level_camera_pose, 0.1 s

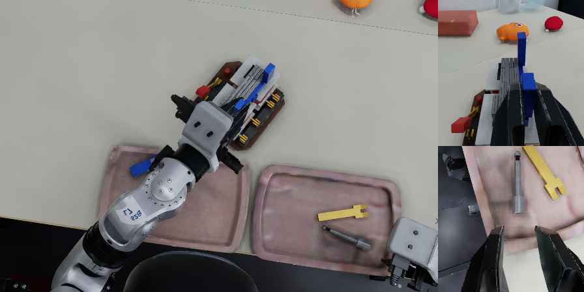R 246 861 64, -50 84 20, 40 2 91, 27. L 31 799 260, 60 24 76, 78 -1 -62, 9. Camera 916, 0 97 25, 100 0 0
R562715266450584520540502591027 L508700315560524576578499438009

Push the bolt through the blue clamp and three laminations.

R560717267450584520540502592026 L508700315560524576578499438000
